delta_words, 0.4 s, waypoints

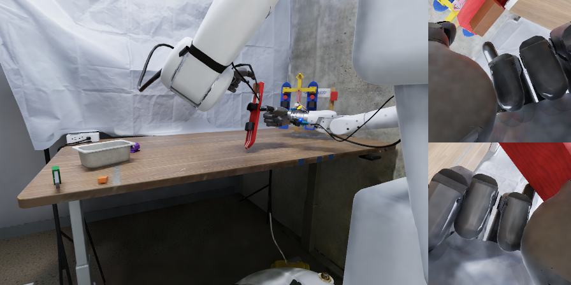R 183 63 975, -88 11 -47, 44 -23 -87, 50, tips -75 -136 221, -74 -198 222, -31 -144 124, -10 -148 122, 4 -150 111. L 147 -63 961, 88 33 34, -42 24 87, 33, tips -52 140 226, -51 184 228, -23 143 133, -3 147 129, 11 154 117. Camera 228, 0 20 98, 100 0 0

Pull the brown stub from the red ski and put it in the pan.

R right 1 down 3 tipnear 2 cw 1 close 46i500500500 L right 9 down 24 away 4 tipaway 0 close 1t500500500i500500500m500500500
